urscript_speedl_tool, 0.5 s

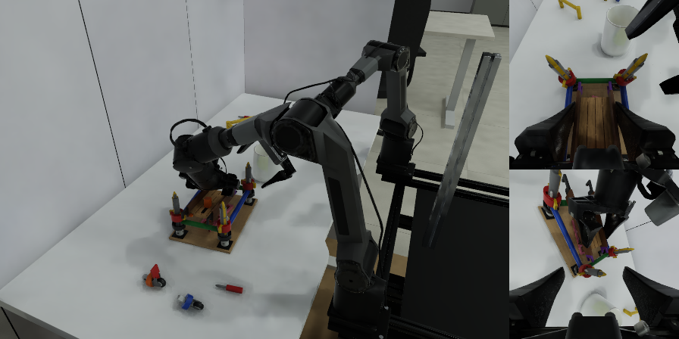R 0 516 804, -69 72 3, -57 -58 58, 99. L -92 562 777, 18 81 56, 95 1 -31, 66. Camera 643, 0 55 84, 100 0 0

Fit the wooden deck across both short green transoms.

speedl(in_tool([0.000, 0.000, 0.001, 0.00, 0.00, 0.00]), a=5) # right
rq_move(0) # right
speedl(in_tool([0.002, 0.004, 0.001, 0.00, 0.00, 0.00]), a=5) # left
rq_move(114) # left
